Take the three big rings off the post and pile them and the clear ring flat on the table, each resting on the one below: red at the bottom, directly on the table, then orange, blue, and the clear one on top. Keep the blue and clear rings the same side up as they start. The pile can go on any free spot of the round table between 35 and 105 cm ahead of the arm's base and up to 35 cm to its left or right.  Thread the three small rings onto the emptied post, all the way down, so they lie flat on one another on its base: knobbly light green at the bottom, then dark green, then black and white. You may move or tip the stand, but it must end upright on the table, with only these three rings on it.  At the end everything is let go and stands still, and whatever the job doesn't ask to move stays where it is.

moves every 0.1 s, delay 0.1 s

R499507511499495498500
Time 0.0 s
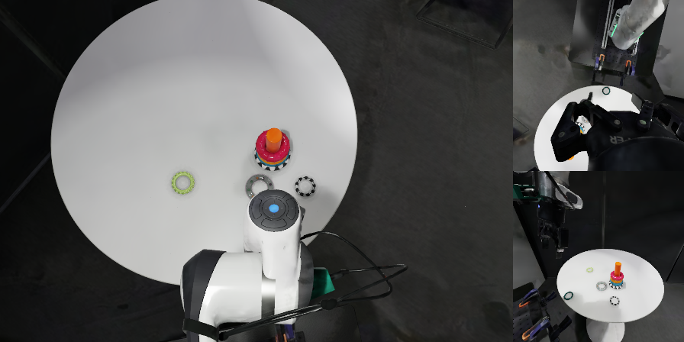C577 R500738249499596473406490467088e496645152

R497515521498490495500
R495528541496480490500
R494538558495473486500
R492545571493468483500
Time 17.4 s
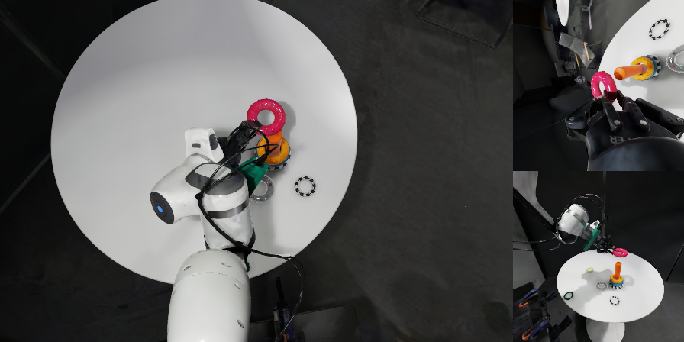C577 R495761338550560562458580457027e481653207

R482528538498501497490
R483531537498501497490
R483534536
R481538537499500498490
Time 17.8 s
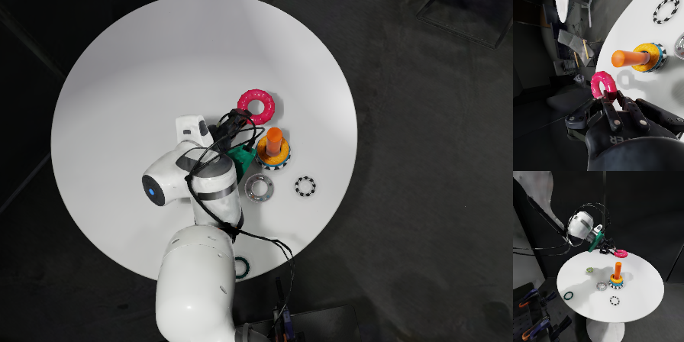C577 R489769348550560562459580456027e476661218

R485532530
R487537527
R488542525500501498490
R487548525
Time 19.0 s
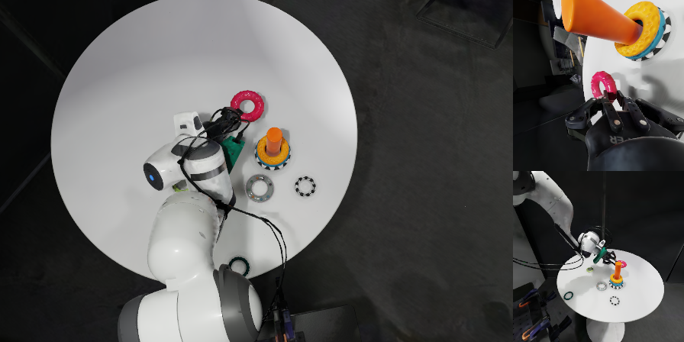C577 R483798358551561561461580454027e469682235

R492534512
R492531511
R492527511
R493524510
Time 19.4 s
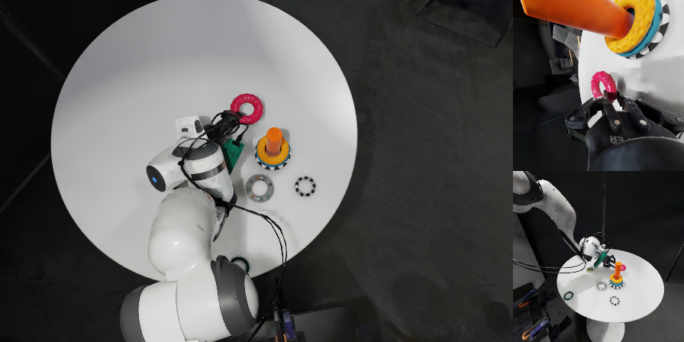C577 R483807359552560561461580454027e468688238

R493522510
R493521509
R494517508
R494517508
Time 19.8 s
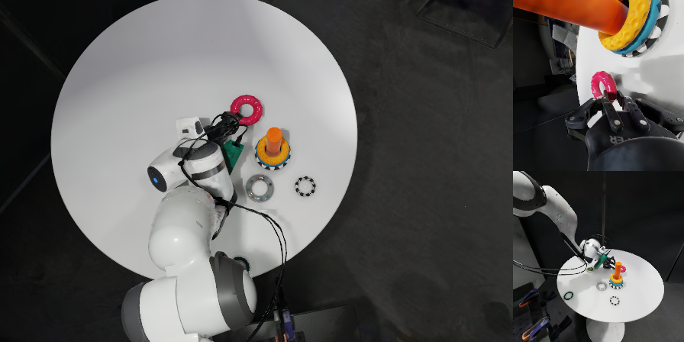C577 R483810359552560561461580454027e468691240

R494517507
R494518507
R494517506
R495514506
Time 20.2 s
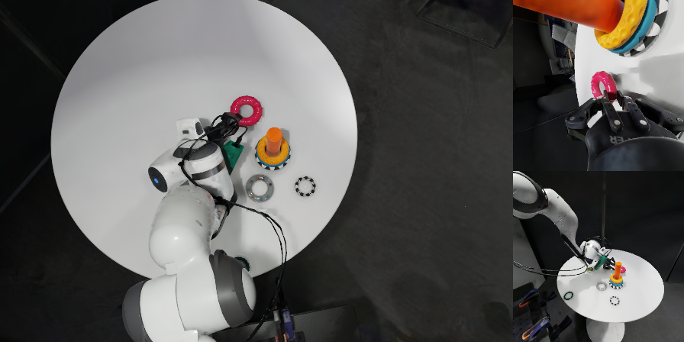C577 R482813360552560561461580454027e467693240

R495512506
R495510506
R495509506
R495509506
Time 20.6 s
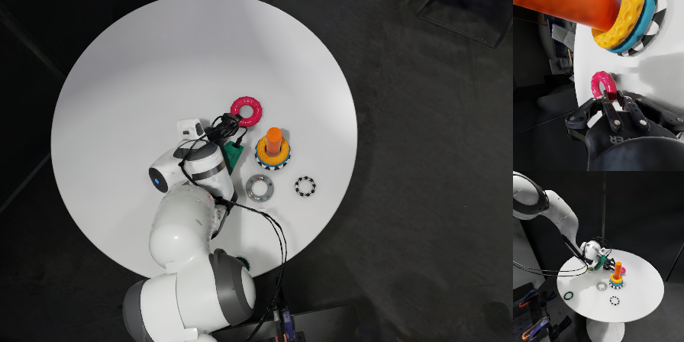C577 R482814360551560561461580454027e467694241

R496508505
R497506504
R498503503
hold
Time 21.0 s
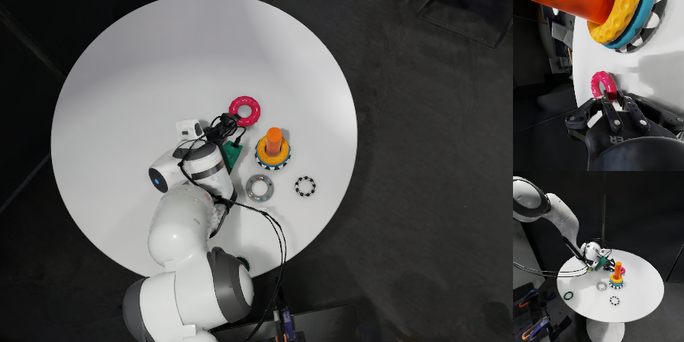C577 R481816361551559562462580454027e466696242

R500498501
R501497500
R501498499
R501499498
